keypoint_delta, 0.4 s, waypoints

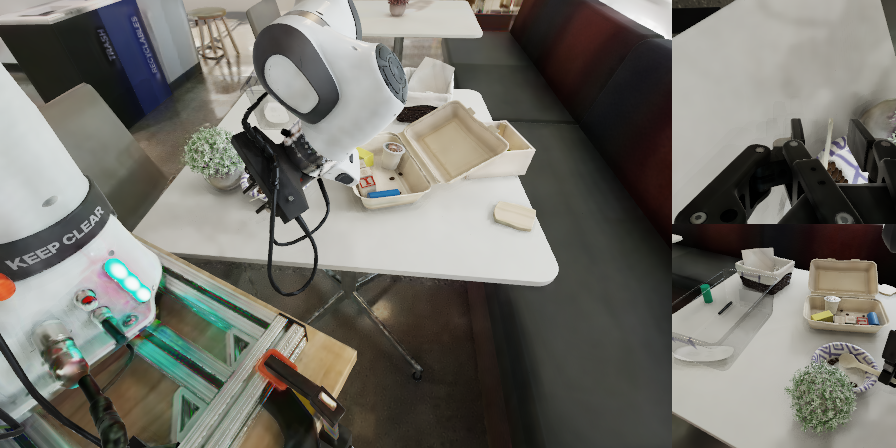R -160 385 470, -65 72 24, -53 -65 55, 38. Camera 433, -2 69 72, 100 3 0

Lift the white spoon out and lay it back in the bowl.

R498497502479475520519525479
